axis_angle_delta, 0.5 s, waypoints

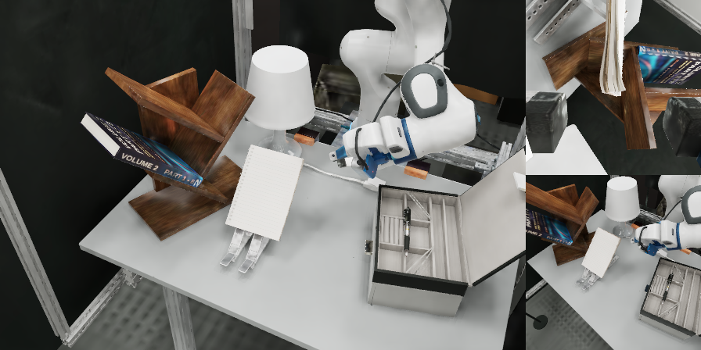R 435 22 199, 33 -84 -42, 64 -13 76, 43. Camera 1295 259 919, -68 -33 -66, -44 90 0

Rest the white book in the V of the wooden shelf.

position: 2.5 -6.9 -3.5; rotation: -0.88 -0.11 0.46 7.7; gripper: 4.4
